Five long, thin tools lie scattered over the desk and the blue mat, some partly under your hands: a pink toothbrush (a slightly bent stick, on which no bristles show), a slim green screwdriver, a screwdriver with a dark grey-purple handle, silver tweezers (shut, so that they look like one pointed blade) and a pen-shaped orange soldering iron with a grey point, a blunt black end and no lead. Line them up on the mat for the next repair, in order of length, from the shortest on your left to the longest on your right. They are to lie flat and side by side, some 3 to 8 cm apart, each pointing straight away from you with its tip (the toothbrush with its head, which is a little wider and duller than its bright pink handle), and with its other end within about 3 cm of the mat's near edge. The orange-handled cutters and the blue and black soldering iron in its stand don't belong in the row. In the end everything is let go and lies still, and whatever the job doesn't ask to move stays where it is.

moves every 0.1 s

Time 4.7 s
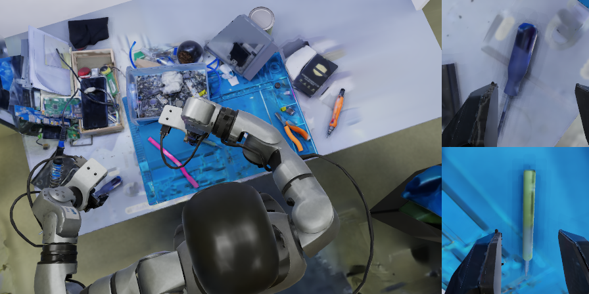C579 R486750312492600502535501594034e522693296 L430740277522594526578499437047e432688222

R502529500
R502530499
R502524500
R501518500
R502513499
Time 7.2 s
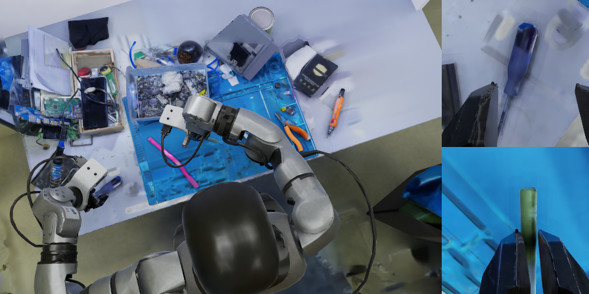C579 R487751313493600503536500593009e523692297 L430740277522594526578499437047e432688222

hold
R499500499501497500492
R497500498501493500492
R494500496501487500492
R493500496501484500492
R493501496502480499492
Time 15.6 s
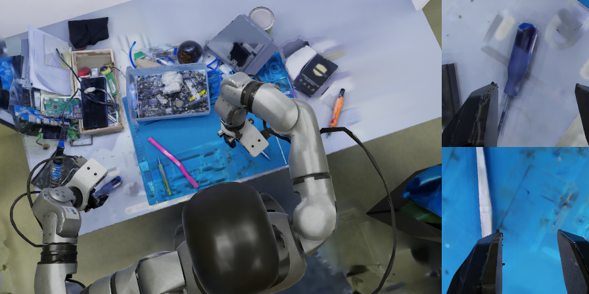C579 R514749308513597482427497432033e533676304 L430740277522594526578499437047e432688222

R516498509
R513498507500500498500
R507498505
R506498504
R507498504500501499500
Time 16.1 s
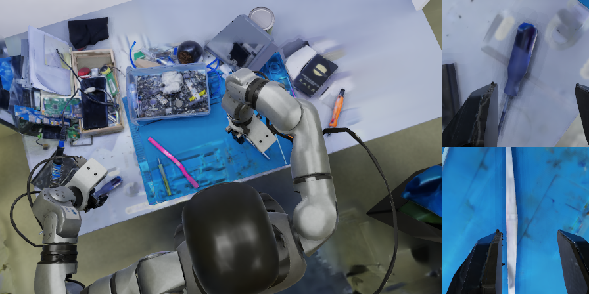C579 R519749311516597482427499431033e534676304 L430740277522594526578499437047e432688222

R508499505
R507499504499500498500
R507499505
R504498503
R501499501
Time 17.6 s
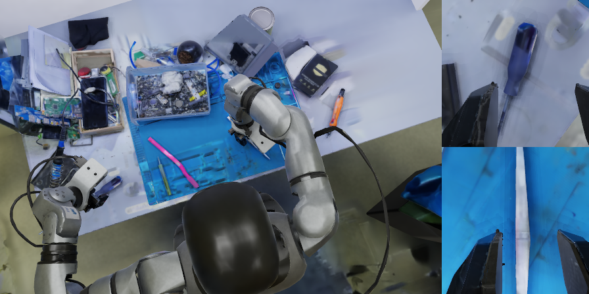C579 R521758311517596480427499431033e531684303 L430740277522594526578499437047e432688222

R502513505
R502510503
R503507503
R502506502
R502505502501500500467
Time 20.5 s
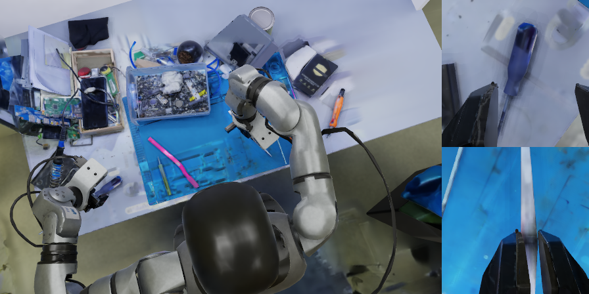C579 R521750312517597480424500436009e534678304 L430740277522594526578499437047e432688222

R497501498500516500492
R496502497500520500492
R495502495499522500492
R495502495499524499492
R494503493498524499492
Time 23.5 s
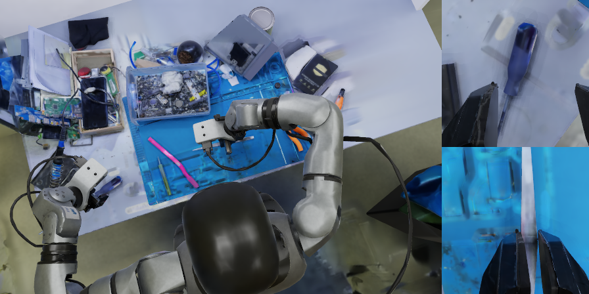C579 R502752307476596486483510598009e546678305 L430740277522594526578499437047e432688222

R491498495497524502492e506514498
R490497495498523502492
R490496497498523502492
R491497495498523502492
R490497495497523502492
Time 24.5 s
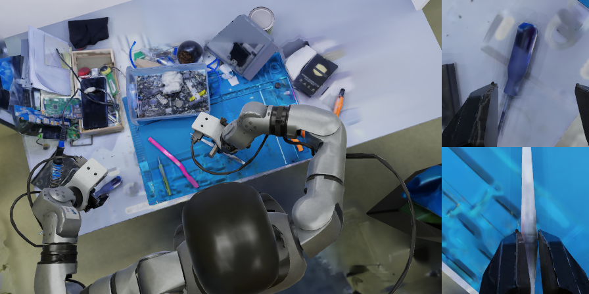C579 R499753305471596503552513584009e551692300 L430740277522594526578499437047e432688222

R488493499500523504492
R487493500500523504492
R491491508501524504492
R496494511502525502492
R497498506501524502492
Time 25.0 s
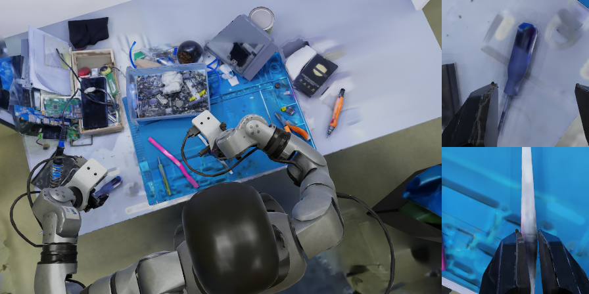C579 R495753305471595512577516562009e548711287 L430740277522594526578499437047e432688222

R496501501500522502492
R496502501501521502492
R495505500500518501492
R495507499500516501492
R496509499500512501492
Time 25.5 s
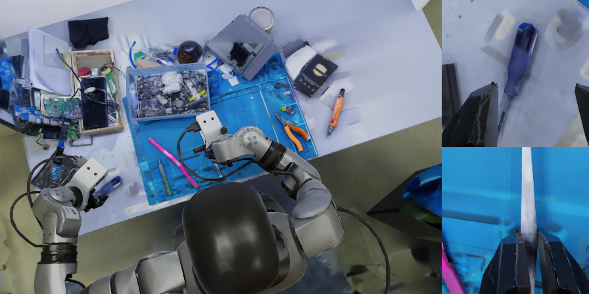C579 R494754305475595518590516540009e546716282 L430740277522594526578499437047e432688222

R498511498499508501492
R498510498499505501492e493507488
R498509496499503501492e492507488
R498508497
R500508500500502500492
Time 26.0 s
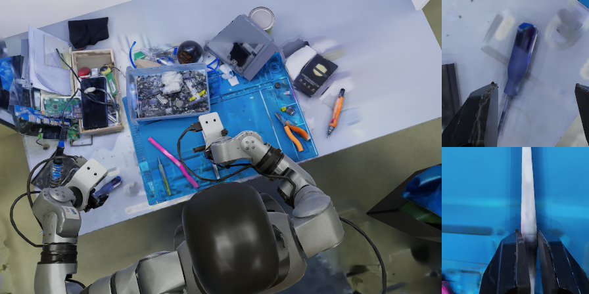C579 R494759305477595519594516531009e544718278 L430740277522594526578499437047e432688222

R497509497
R497506496499501501514
R497503495499500501514
R497501495499500501512
R500502496
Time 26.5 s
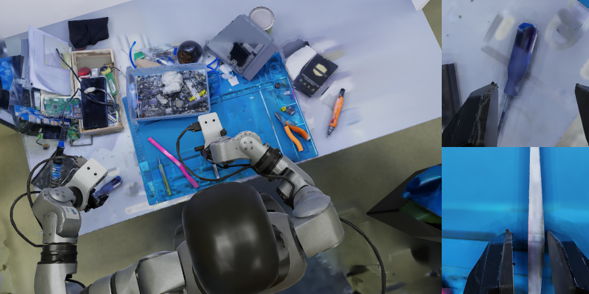C579 R493760305476595519594518530021e543718278 L430740277522594526578499437047e432688222

R501502496
R501502496
R501502496
R501502496
R501502496
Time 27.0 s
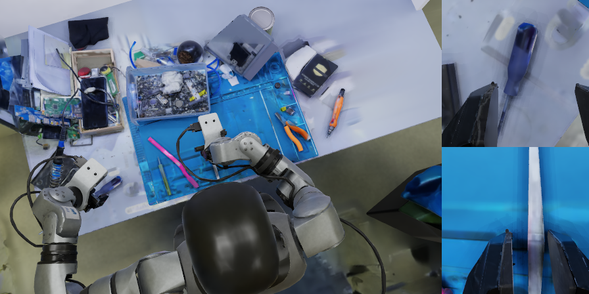C579 R493760305476595519594518529021e543718277 L430740277522594526578499437047e432688222

R500502497
R500501497
R500501498
R501501499
hold
hold
R501501499
R501501499
R501502499
R501501499
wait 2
R501492499
R501482499
R493478499500494500500
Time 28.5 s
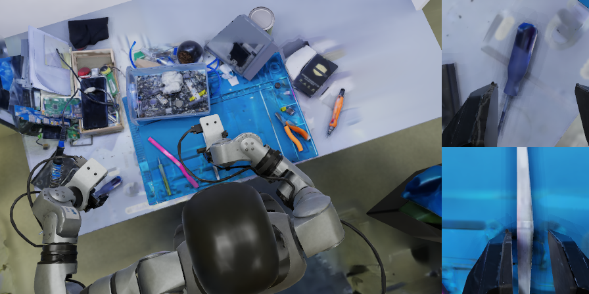C579 R495759304480596518594514530021e542718277 L430740277522594526578499437047e432688222

R482475501502488502500
R472483499503482500500
R468492496502480497500
R465494494501480495512
R468492494501483494512e463485508
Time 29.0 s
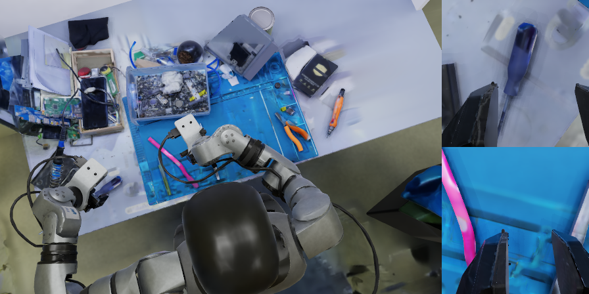C579 R484754302480597515584509554029e534713283 L430740277522594526578499437047e432688222

R473491495501487495508e466486503
R478490497501489496500
R485489502502491496500
R485489499501492497500
R486490498501493499500
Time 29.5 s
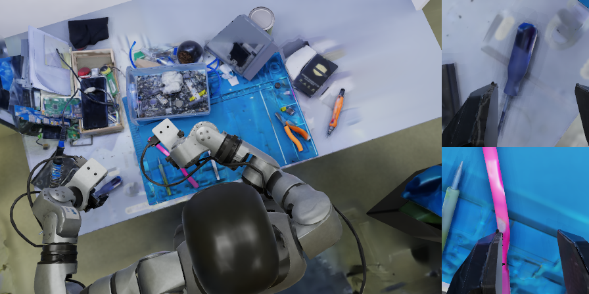C579 R477752300487598513575501567033e523708285 L430740277522594526578499437047e432688222

R487491498500494500500
R487491498500493500500
R487490498500493500500
R489492498500494500500
R490492499500495500500e489491499
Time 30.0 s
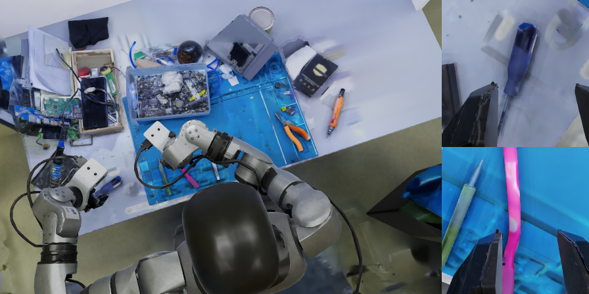C579 R474751299489599511568499573033e519704286 L430740277522594526578499437047e432688222

R489492499500494500500e488490499
R491492501501496501500
R494493504
R494493503
R494493502
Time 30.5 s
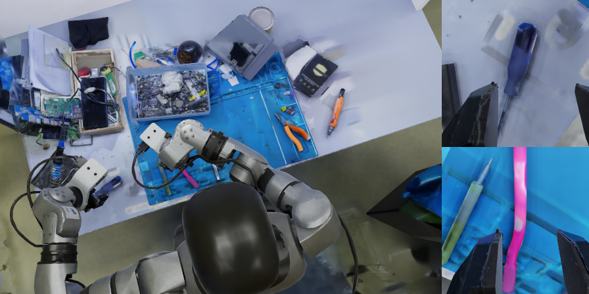C579 R473750298490599510565498576033e517703285 L430740277522594526578499437047e432688222

R493493502
R493493502501500503500
R494494502
R496496501
R497497501
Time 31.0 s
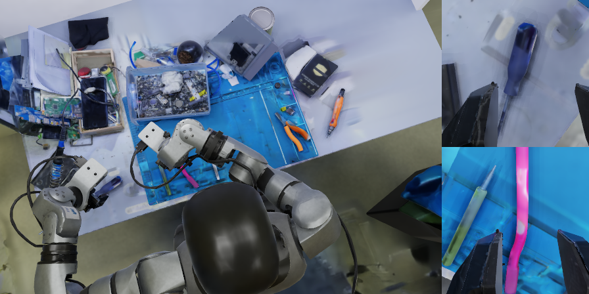C579 R472749299489599511565499576033e516702285 L430740277522594526578499437047e432688222

R498499500
hold
hold
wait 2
R500508500
R500516499
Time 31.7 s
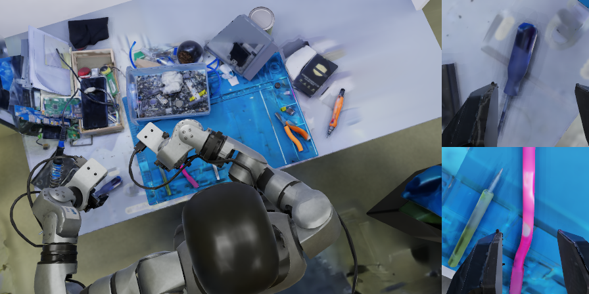C579 R471749298487599511565500576033e516702285 L430740277522594526578499437047e432688222

R501524499
R502528500
R504526501
R504523501
R503516501
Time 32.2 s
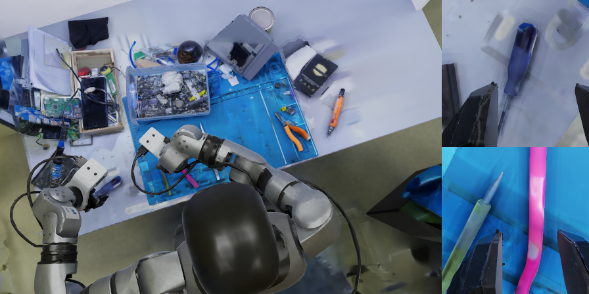C579 R471759297487599511565500576033e516702285 L430740277522594526578499437047e432688222

R503513501
R502509501
R502508501
R502506501500500499467
R504506501500500499467
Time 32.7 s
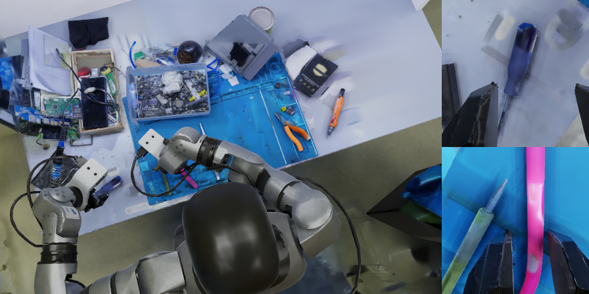C579 R469761297485598511564501577015e515702284 L430740277522594526578499437047e432688222

R507505501499500498479
R508505501500501497492
R507505500499501497492
R507505501499501497492
R507496501
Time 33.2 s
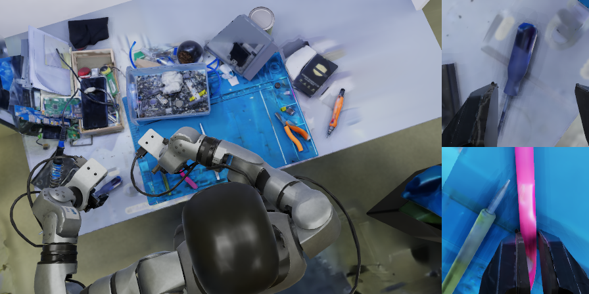C579 R469761297485598511564501577009e515701285 L430740277522594526578499437047e432688222

R507487501
R505472500
R496459497
R494469496499499503492
R494484496498499503492
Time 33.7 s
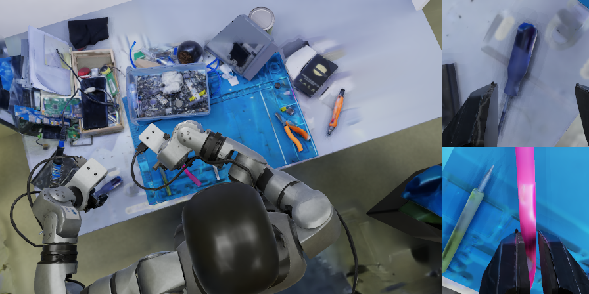C579 R472751298490599512565498576009e516702285 L430740277522594526578499437047e432688222

R496494497
R496496497
R496496498
R495496498
R496497499
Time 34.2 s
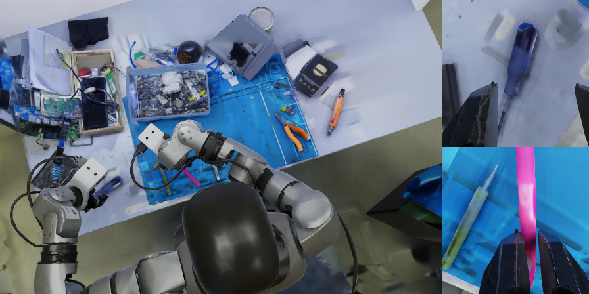C579 R472751298489599511564499576009e516702285 L430740277522594526578499437047e432688222

R497497499
R498499500
R499499500
hold
hold
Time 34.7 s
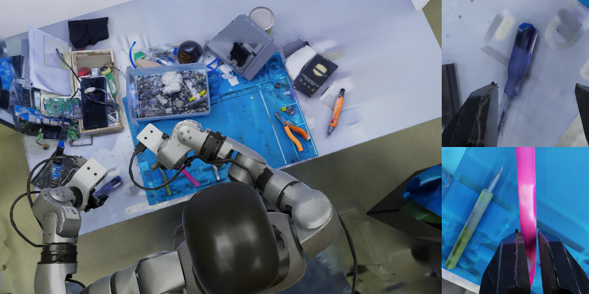C579 R471750298488599511564500577009e516702285 L430740277522594526578499437047e432688222

hold
R500501500500497500492
R500501500500493500492
R502501501501488500492
R504502503502485499492
R504503502502481499492
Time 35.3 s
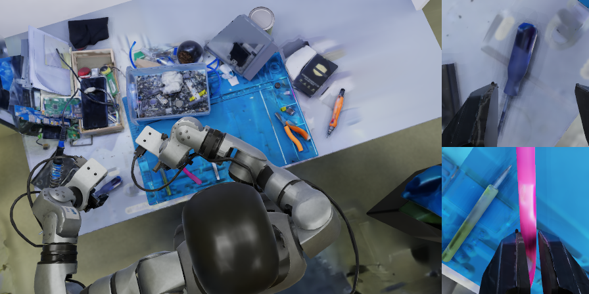C579 R471750297485599508553501585009e516700287 L430740277522594526578499437047e432688222

R503502503502479499492
R505503503501478499492
R507503504501477499492
R508503503501477499492
R507503503502477499492e505481514
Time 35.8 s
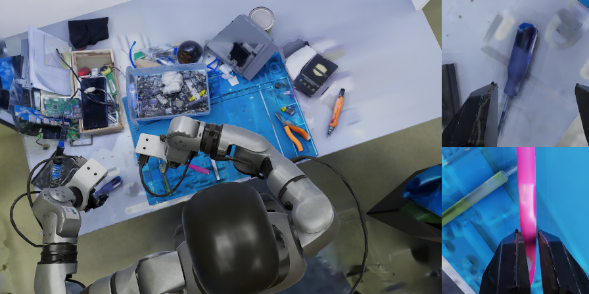C579 R472750297482598503524502597009e517695292 L430740277522594526578499437047e432688222

R507502504502477499492e505480513
R508503504501477499492
R508504501499477499492
R508502508501478500492
R508501509502478500492
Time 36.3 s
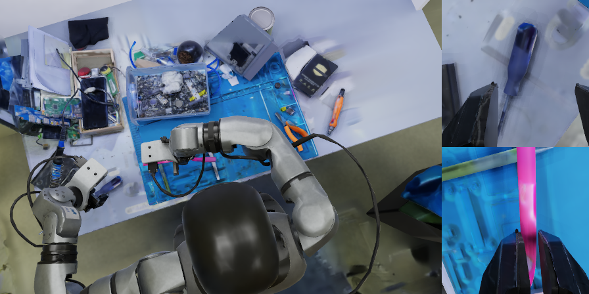C579 R474751297483598496489502599009e519687297 L430740277522594526578499437047e432688222

R508500509502478500492
R509500510502478501492
R509499511502478501492
R509499511502477501492
R508498511502477501492
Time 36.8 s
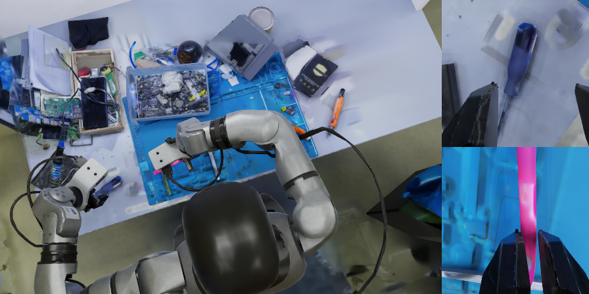C579 R479752298486598490453502588009e523683300 L430740277522594526578499437047e432688222

R509498512502478502492
R509498512502478502492
R510497512502477502492
R510497513502477501492
R511497513502477501492
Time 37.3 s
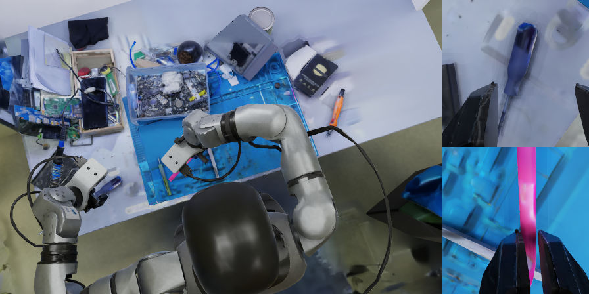C579 R484752300489598485428503569009e527680302 L430740277522594526578499437047e432688222

R511497513502477502492
R512496516503478502492
R512496516503478502492
R513496516503477502492
R514496516503478502492
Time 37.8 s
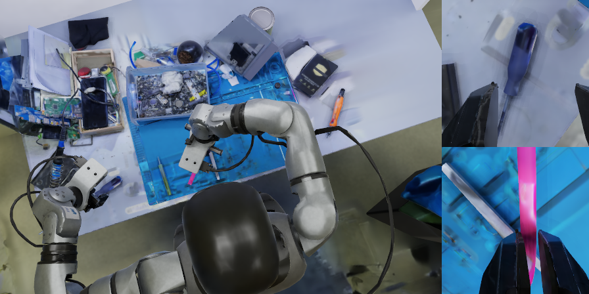C579 R491752302494598480407502536009e531679303 L430740277522594526578499437047e432688222

R515496516503478501492
R515496516503478501492e510503502
R516496516502478501492e509504501
R516496517502478501492
R515497516502478501492
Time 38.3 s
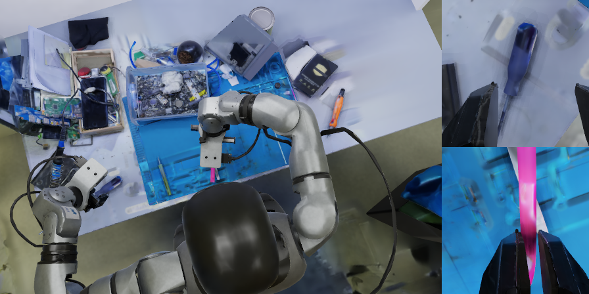C579 R497751304500598479400501505009e534679304 L430740277522594526578499437047e432688222

R517499515502479501492
R518503514502480501492
R516505513502482501492
R515509513503485500492
R512511512503487500492
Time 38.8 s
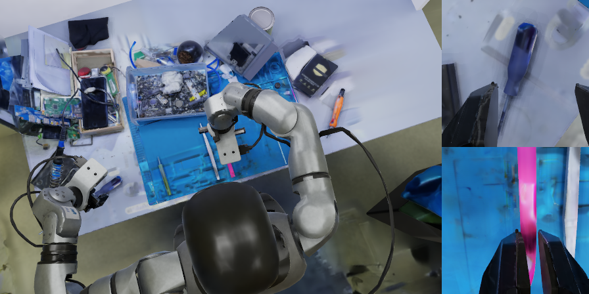C579 R504753307505598480403499474009e534681303 L430740277522594526578499437047e432688222

R509513511503491500492
R506512511503495500492
R505511510503498500492
R504509510503500500492
R504506510503501500492
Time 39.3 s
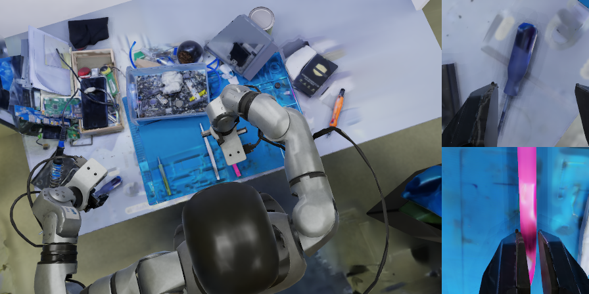C579 R505759307506598481407499463009e531685302 L430740277522594526578499437047e432688222

R503506510503501500492
R503507509503501500492
R503508508
R504504509503501499515
R504502509503501499515
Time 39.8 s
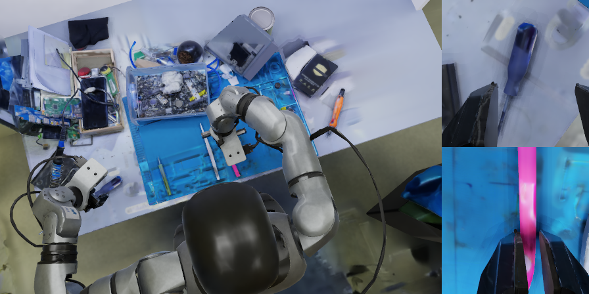C579 R504761307505598481408497462015e530687301 L430740277522594526578499437047e432688222

R505502509503502499512
R508502510503502498500
R508502510503502497500
R508502510503502497500
R508502510503503498500
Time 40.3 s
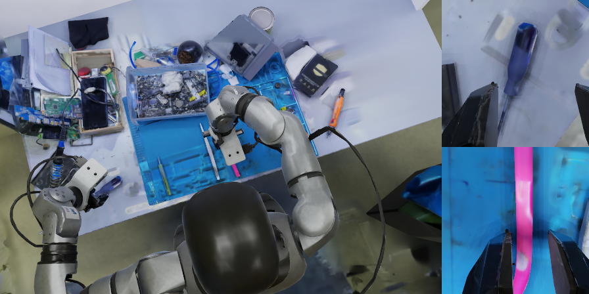C579 R504761308505598481408497462021e529687301 L430740277522594526578499437047e432688222

R506502508503502498500
R505502506502502499500
R504502504
R504502504
R504502504
R504502504
R504502504
R504502504
R504502504
R504502504
R504502504
R504502504
R504502504
R504493504 L500502501499503501500
R504484504 L500504502498505502500
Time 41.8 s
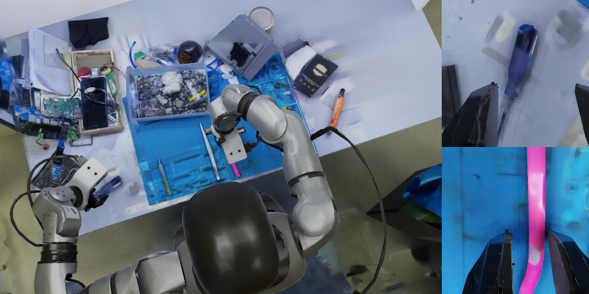C579 R506761309505598483407499463021e530687301 L431740278522594527578499437047e432688222

R507472504500502499500 L500509502496509504500
R503463502498502502500 L500512500494512505500
R513469506499505503500 L500514499493512505500
R522478509499507503500 L499514498493511505500
R524485510500508503500 L499513498494509504500
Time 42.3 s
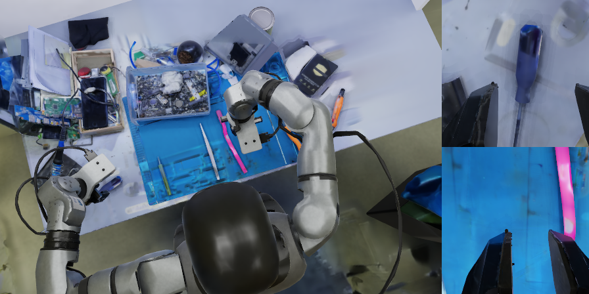C579 R517750314508599485404503472022e541678305 L430744280519597518566501425047e431689228

R525490511501508503522 L500511498495508503500
R528494512502509503522 L500509499496507503500
R531497514503510503513 L500508500497507503500
R519498508501506503500 L500505499498505502500
R520498507502506503500e520501496 L500504499498504502500
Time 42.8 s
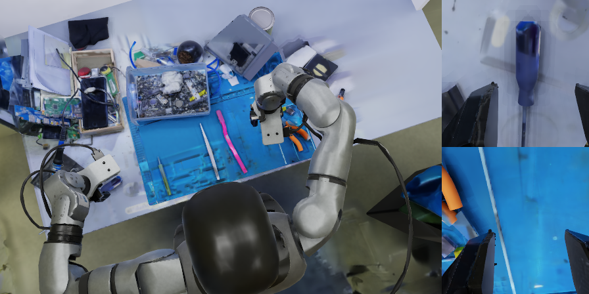C579 R530749319504599487401502486043e552675304 L430747280517598512559499419047e431691230

R525498507502508503500e523501494 L500503500499504502500
R533496512504511503500 L500504501499504502500
R531496512505510503500 L500503501499503501500
R533497510505511503500
R535497510506511502500
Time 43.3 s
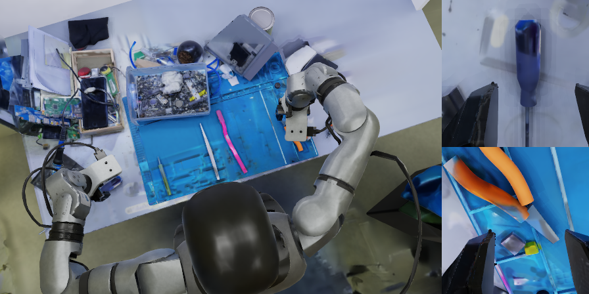C579 R547749323502600492400502503043e562675300 L430748280515598510556499417047e431691231

R535497508506511502500
R535498507506511502500
R531499506505510502500
R530499505506509501500
R529498505506509500500
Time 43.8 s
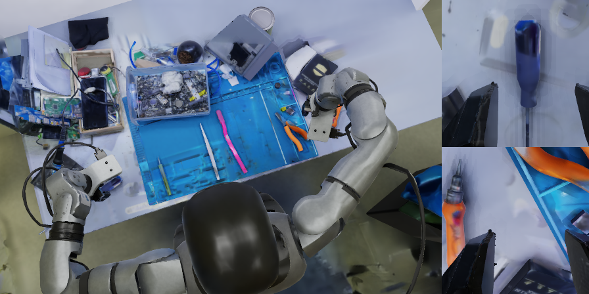C579 R563749325501600500402501519043e570673296 L430748280515598510556499417047e431691231

R526498503505507500500
R518499502504505501500
R517498502504505501500
R515498502504505500500
R512498502503504501500
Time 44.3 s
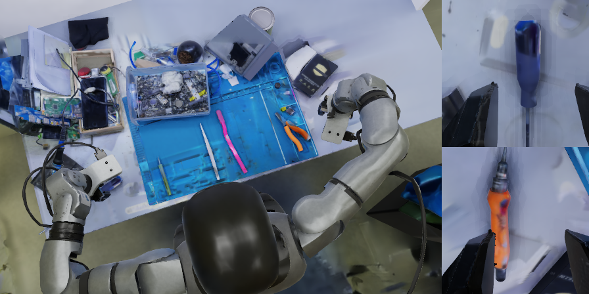C579 R572749326503600505404501527043e573672293 L430748280515598510556499417047e431691231

R507499502
R506499501
R507498501501502500500
R508498500502503500500
R509498501502503500500
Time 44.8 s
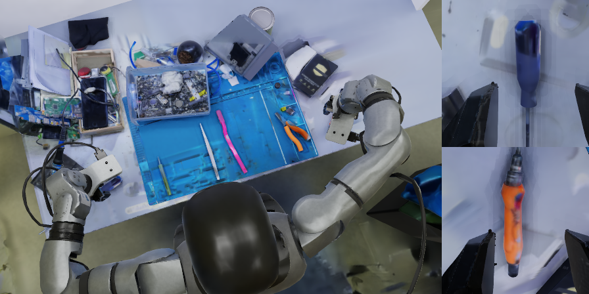C579 R575749326503600507404501529043e574672292 L430748280515598510556499417047e431691231

R506499500502502501500
R502500500
R501499501
hold
hold
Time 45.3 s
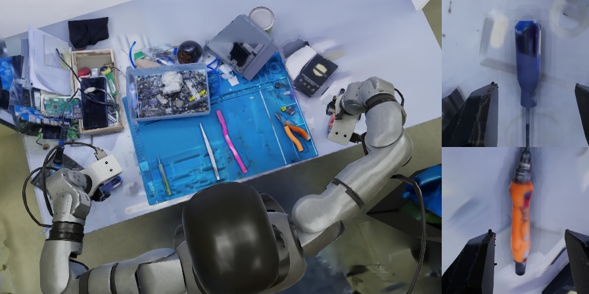C579 R576749326503600508405501530043e575672292 L430748280515598510556499417047e431692231

hold
L500508499
L499516498500501500500
L499522497
L497525496499502501500
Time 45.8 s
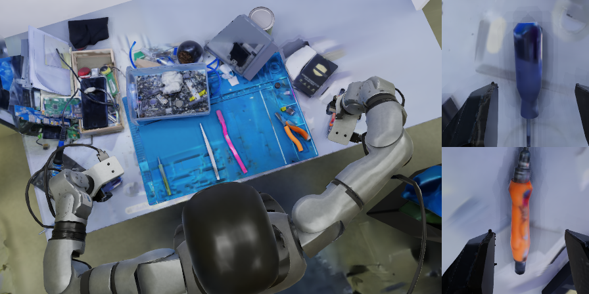C579 R576749326503600508405500531043e575672292 L431752280516598510555499417047e431694232

L498523496
L498520496
L499515498
L499512499
L500507499500500500464
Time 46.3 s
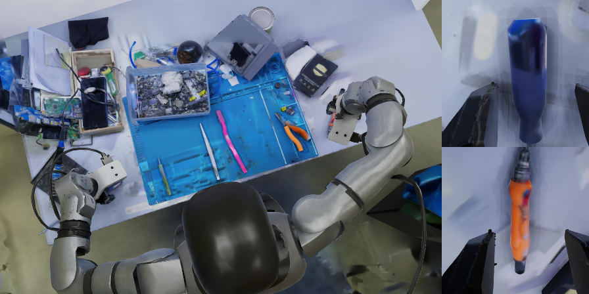C579 R576749326503600508405500531043e575672291 L430760279516598509554499416040e433698233

L500503500500500500464
L500501500500500500477
L500501499500500500491
L500501499500500500491
L501501499500500500491
L501493499
